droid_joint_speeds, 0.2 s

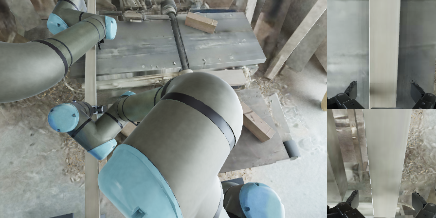R joints 132 -52 109 -169 -112 42, 462 162 28, 50 -3 -87, 5 100 0, 87. L joints 69 -36 63 -121 -89 -17, 802 149 23, 6 0 -100, 4 100 0, 88. Camera 66 1 799, 41 -17 -90, -19 -98 10

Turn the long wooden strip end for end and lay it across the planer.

[0.00, 0.03, -0.01, -0.02, -0.01, 0.03, 0.00, 0.00, 0.01, 0.02, -0.03, 0.00, 0.00, 0.00]
